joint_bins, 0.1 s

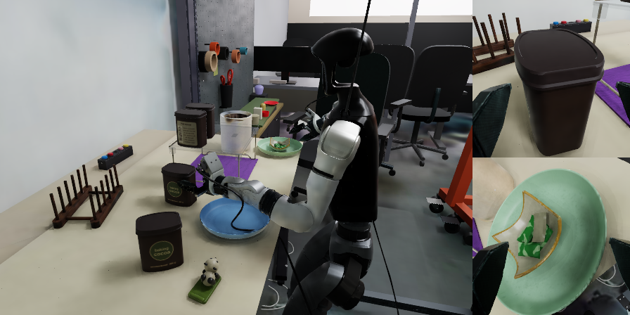R joints 15 -58 -50 33 63 54 30, 190 -470 62, 83 -11 -55, -45 -71 -53, 85. L joints -25 17 -10 -2 -17 16 1, 406 92 87, 94 -31 -12, -31 -95 0, 85. Camera -10 859 506, 31 -87 -38, -94 -34 0

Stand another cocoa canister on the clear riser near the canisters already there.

128 128 128 128 128 128 128 255 124 127 128 135 129 126 127 255
